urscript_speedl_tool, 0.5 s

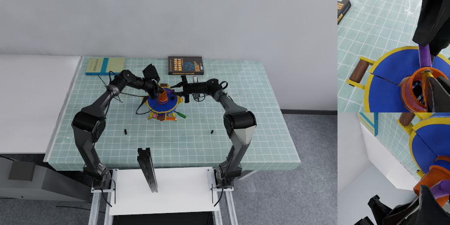R 39 754 603, -85 47 26, 18 70 -69, 25. L -29 739 588, 70 68 22, 31 0 -95, 3. Camera 968, 1 85 52, 100 -2 0

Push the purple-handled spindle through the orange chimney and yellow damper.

speedl(in_tool([-0.002, 0.001, -0.033, 0.00, 0.00, 0.00]), a=5) # right
rq_move(190) # right
speedl(in_tool([0.000, 0.000, 0.000, 0.00, 0.00, 0.00]), a=5) # left
rq_move(253) # left
